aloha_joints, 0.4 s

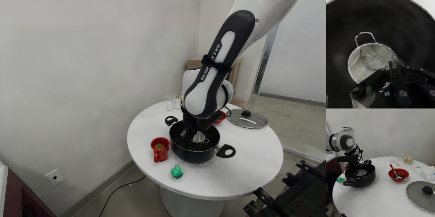R joints 8 32 5 -130 -6 162 -2, 502 133 76, -2 3 -100, -33 94 3, 5. Camera 137 403 501, 82 -33 -47, -40 -91 -7
[0.138, 0.560, 0.085, -2.275, -0.101, 2.826, -0.028, 0.06]

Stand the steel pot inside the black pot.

[0.188, 0.605, 0.037, -2.243, -0.129, 2.851, 0.000, 0.00]
